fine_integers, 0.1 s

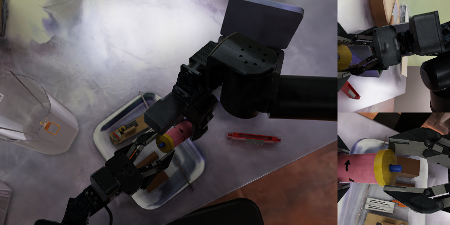R 336 -53 101, -35 20 -92, 82 53 -20, 43. L 306 13 155, 41 -89 -18, -91 -42 -1, 42. Camera 206 25 1006, 19 -5 -98, -26 -97 0
33611,-5301,10141,-13539,-23666,48,4273,30582,1349,15530,16729,-10782,14066,4166

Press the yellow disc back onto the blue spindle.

33499,-5141,10214,-13429,-23677,25,0,30586,1351,15430,16716,-10756,14061,5376
